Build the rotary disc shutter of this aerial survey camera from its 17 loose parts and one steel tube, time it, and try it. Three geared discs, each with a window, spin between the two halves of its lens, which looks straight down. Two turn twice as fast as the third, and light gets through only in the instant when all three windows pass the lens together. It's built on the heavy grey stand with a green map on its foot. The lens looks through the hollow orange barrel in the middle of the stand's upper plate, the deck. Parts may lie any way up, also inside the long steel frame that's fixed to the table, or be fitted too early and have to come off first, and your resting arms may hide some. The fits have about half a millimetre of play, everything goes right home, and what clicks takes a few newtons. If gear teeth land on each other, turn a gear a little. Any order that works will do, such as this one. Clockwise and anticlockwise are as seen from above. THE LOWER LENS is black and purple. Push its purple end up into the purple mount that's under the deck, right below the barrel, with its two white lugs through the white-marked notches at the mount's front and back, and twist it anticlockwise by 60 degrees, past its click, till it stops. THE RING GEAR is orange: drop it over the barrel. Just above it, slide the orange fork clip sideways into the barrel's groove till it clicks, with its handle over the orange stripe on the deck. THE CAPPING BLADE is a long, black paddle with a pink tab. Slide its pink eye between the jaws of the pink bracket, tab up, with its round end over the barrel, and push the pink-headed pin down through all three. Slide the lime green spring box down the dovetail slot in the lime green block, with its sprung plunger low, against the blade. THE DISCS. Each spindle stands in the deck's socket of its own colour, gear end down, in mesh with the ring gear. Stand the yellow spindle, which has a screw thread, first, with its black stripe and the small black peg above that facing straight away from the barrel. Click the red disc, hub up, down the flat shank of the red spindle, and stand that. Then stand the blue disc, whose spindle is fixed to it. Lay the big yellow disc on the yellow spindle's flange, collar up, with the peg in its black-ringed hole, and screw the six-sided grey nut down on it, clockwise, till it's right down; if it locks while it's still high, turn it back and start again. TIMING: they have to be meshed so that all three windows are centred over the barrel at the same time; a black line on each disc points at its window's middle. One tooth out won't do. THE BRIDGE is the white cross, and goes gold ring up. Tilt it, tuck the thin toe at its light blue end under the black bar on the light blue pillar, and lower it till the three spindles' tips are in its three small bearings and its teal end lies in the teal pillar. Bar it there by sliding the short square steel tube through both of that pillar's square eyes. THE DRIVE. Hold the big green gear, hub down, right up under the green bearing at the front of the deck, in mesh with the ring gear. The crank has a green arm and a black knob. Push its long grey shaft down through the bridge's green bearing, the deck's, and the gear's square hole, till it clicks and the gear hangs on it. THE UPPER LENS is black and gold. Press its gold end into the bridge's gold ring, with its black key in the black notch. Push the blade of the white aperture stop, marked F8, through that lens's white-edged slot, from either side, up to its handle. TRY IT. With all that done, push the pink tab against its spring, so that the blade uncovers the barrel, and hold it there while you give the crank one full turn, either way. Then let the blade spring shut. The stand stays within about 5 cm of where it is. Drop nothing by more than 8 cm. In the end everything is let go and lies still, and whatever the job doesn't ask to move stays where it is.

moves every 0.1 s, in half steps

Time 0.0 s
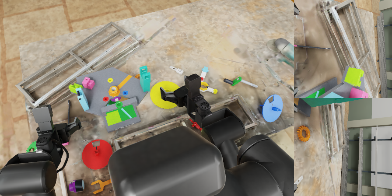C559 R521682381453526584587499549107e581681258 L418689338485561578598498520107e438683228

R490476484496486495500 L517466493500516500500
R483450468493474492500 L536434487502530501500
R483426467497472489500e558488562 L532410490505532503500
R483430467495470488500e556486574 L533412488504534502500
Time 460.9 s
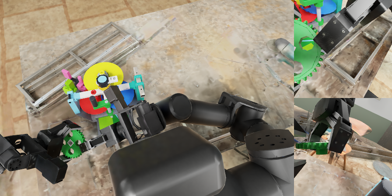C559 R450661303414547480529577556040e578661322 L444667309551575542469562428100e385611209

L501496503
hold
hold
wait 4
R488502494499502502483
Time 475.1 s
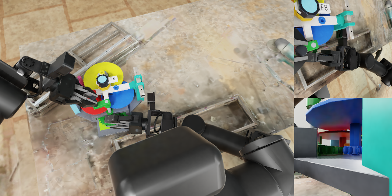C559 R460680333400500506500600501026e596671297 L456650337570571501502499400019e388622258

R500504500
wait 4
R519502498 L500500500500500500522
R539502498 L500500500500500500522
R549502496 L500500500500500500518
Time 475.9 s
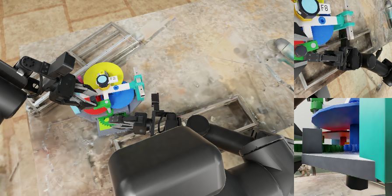C559 R465680333400500506500600501027e600669296 L456650337570571501502499400037e388621258

R549500496 L500500500500500500505
R549500496 L485484499
R549500496 L469468500
R539494482512496490500 L458458503
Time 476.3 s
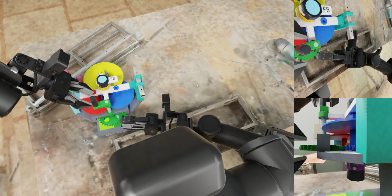C559 R475681331400501506501600503027e608663295 L452647337570571500502498400039e388620258

R531486466524494481500 L458458503
R528476463526494480500 L467482521504506513500
R529476461526494480500 L475504539508512529500
R527472460527494478500 L481514549509514534500
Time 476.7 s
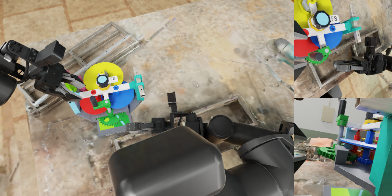C559 R481677324401516503517596522027e617655296 L446645342560580499496502400039e389616262

R527466457527494478500 L474514550509514534500
R520458461529494479505e529458501 L466516552507514535494e524460549
R517456464529492479505e521464507 L464516556507514535494e527456548
R509452469528492481500 L457518557507512535494
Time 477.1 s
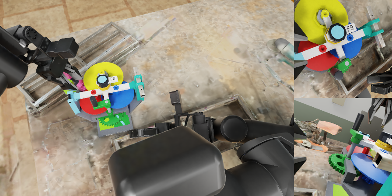C559 R486670317405532504531586541031e622646297 L439648353538593500484506401034e395610272

R504450475528494481500 L455520556507512535500
R498464486517496489500 L472512533503508520500
R493462492517494489500 L474512532503508520500e519470524
R489454494525494482500 L460520547507510531500e529464531
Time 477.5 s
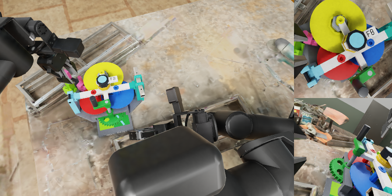C559 R486663314410544507540574554031e621645302 L432652362520598501475506403032e400606279

R488458496518496491500 L472512533504506522500
R482456500518494491500 L473514531505508521500
R478452504524494481500 L462524543508512529500
R464434513532492483506 L463532549508514533500
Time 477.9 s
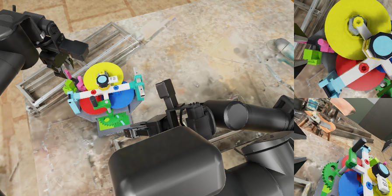C559 R482655314416554511547560565032e610649312 L426656370500600505467505406032e406604285

R459436519532492483506 L463534546507514535500e539484534
R454442528530492482505 L467536542507514535500e537484528
R449446532530492482500e384474589 L465536538507512538500
R447452538531492480500e392452582 L481522519503506520500
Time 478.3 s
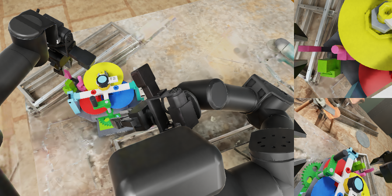C559 R474645320425563519551537578037e589648329 L420663378478597511457501410032e412602290

R446460539531492480500 L495508504
R467476525519496490500 L496500500
R472488524516496490500e472442533
R471496530518496487500e471432534
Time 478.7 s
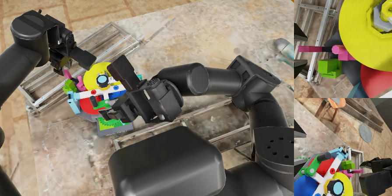C559 R466642326431567526551520584037e577638338 L419663379477597511457500410032e413602291

R471492534518496487500
R482494518511498492500
R487500516508498493500
R487506516509498491500e493454514
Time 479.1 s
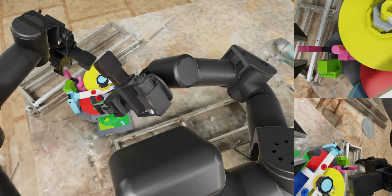C559 R462642330435570529550510586037e572630342 L419663379477597511457500410032e413602290

R487504516510498494500e495448513
R491502518510500494500
R491504513507500495500
R490504511506498497500
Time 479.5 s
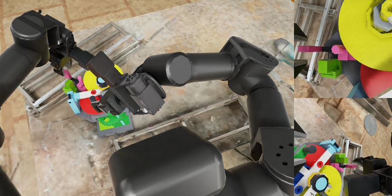C559 R460643333437570533550504587037e570624344 L419663379477597511457500410032e413602290

R492504512506498497500e495466506
R492502512507498495500e496460507
R496498512506500497500
R498498504
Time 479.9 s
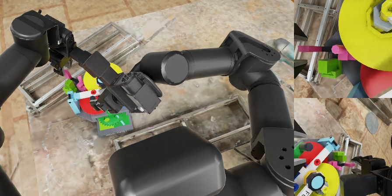C559 R459643335439571535549500587037e569620344 L419663379477597511457500410032e413602290

hold
hold
R492508503 L496512503500500500495
R483516507 L495524504501500503495
R483520507 L493530505499500502495
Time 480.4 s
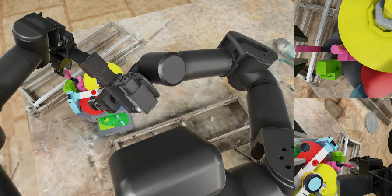C559 R457645336438570535549499587037e568620345 L419666379477597512457500410028e413603291

R487518504 L495526504
R489514503e495488502 L494520503
R495508502e499484502 L496510503
R495504504 L496510503
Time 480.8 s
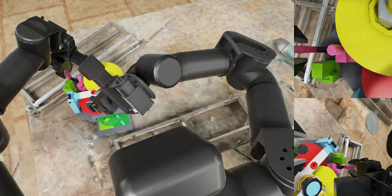C559 R455647336438571535548499587037e567619345 L418669380477597511457500410026e414605292

R493506505 L496512503
R491508504 L495516502
R491510504 L495514504
R494508503 L496510503
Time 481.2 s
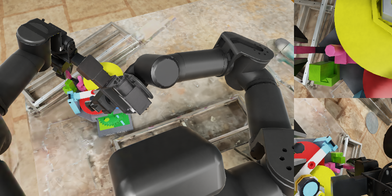C559 R454649337438571535549499587037e566620345 L418672380477597511457500410026e414606292

R497504501 L497504501
hold
hold
hold
R500502500498500499462
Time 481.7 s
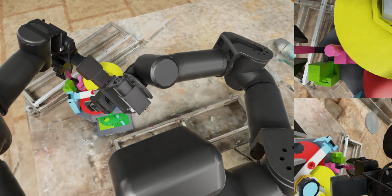C559 R453649338438571535549499587031e566620345 L417672380477597511457500410026e414607292

R500500500498500499462
R501500498500500500475
R501500498500500500483
R501500498500500500483
R500500500500500500483
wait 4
L502500501500500500494
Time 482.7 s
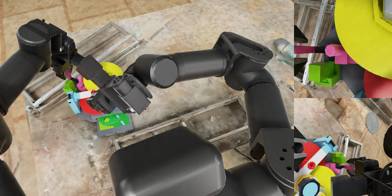C559 R453649337439571535549500587018e566620345 L417672380476597511457500410025e414607292

L502500501500500500494
L500500500500500500488
L500500500500500500488
L500500500500500500490
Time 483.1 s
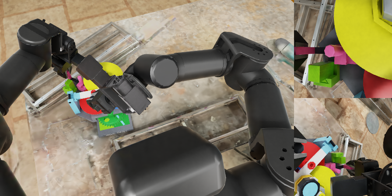C559 R454649337439571535549500587018e566620345 L417672380476597511457500410012e415607292

L500500500500500500493
L498500499500500500493
L498500499500500500495
L500500500500500500504
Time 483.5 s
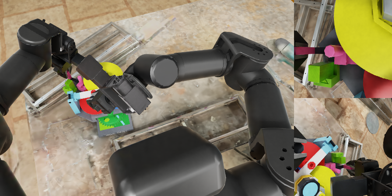C559 R454649337439571535549500587018e566620345 L417672380477597511457500410012e415607292

hold
hold
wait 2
L498500495500492500500
L496500491500484500500
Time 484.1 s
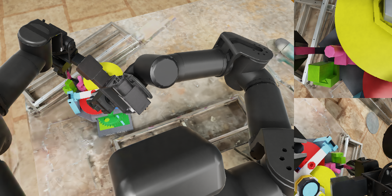C559 R454649337439571535549500587018e566620345 L417672380476596511460500408012e414607292

L495500488500482500500
L497500489500482500500
L498500487500482500500
L498500487500482500500
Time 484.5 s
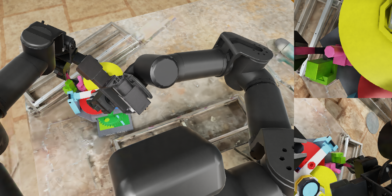C559 R454649338439571535549500587018e566620345 L416672377475596507473500404012e413607291

L498502487500482500500
L498502487500482500500
L499500493500490500500
hold
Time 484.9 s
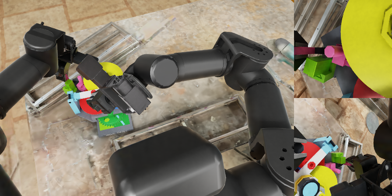C559 R454649338439571535549500587018e566620345 L416672376474596505482500402012e412607290

hold
hold
R497500510
R496500521
R498500526
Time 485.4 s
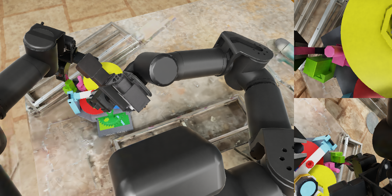C559 R453649339438571534548500587018e566620345 L416672376474596505482500402012e412607290

R500500527
R504500527
R507500526
R511500526
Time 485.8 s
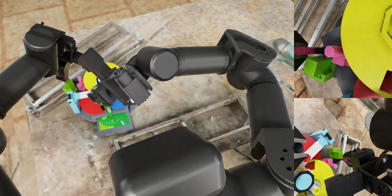C559 R454649344438571534548500588018e568619345 L416672376474596505482500402012e412607290

R516500526
R518500525
R520500522
R521500516
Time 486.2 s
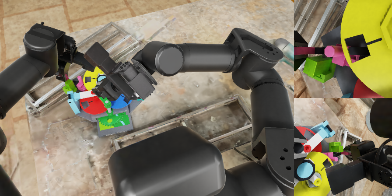C559 R457649348438571535549500587018e572618344 L416672376474596505482500402012e412607290

R522500514
R524500510
R526500507
R526500502
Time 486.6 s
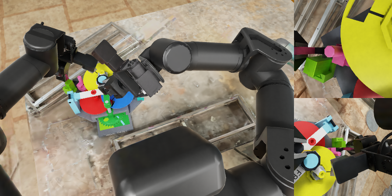C559 R462649350439571535549500587018e577618344 L416672376474596505482500402012e412607290

R525500499
R524500497
R523500494
R523500490
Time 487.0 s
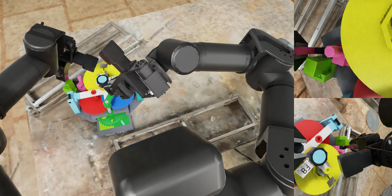C559 R466649349439571535549499587018e581618343 L416672376474596505482500402012e412607290

R523500487
R521502486
R518502482
R515500481
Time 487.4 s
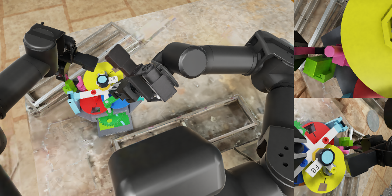C559 R470649346439571535549499587018e585618342 L416672376474596505482500402012e412607290

R513500480
R512500477
R508500475e501514498
R504502475e496514500
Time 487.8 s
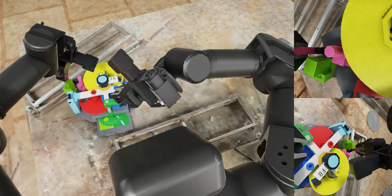C559 R472649342439571535549499587018e586620341 L416672376474596505482500402012e412607290

R501502476
R498500474
R495502475
R491502475
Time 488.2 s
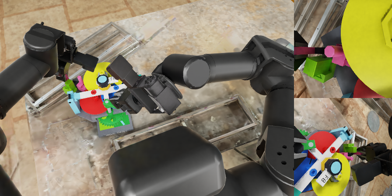C559 R472649337439571535549499587018e584621341 L416672376474596505482500402012e412607290

R488502476
R485500477
R484500478
R480500483
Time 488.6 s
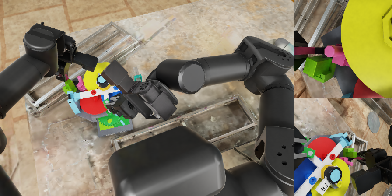C559 R469649333439571535549499587018e580622342 L416672376474596505482500402012e412607290

R479500484
R477502488
R476500490e476482508
R476500494e476478508
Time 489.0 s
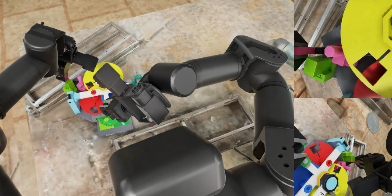C559 R464649331439571535549499587018e575621344 L416672376474596505482500402012e412607290

R476500499
R475500501
R476500503
R476500508
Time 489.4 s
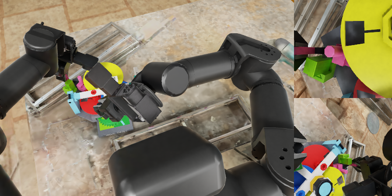C559 R459649332439571535549499587018e570619344 L416672376474596505482500402012e412607290

R477500510
R479500514e485480503
R481500515e487478502
R484500519
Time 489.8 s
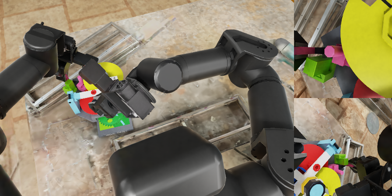C559 R455649335439571535549500587018e568617345 L416672376474596505482500402012e412607290

R485500519
R492500512
R494500511
R494500512
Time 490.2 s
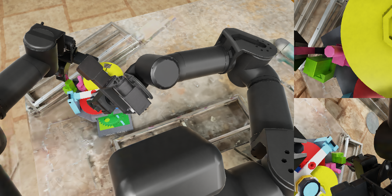C559 R454649338439571535549500587018e567616345 L416672376474596505482500402012e412607290

R494500515
R497500514
R497500514
R498500517
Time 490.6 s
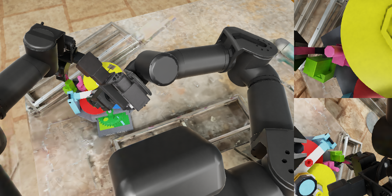C559 R453649340439571535549500587018e567616345 L416672376474596505482500402012e412607290

R500500513
R500500509
R498500504
hold
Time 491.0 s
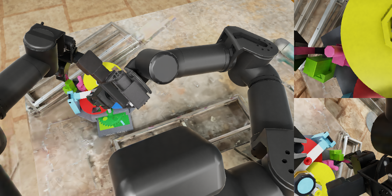C559 R453649341439571535549500587018e567615345 L416672376474596505482500402012e412607290

hold
hold
hold
hold
R499500502500500500523 L500500500500500500514
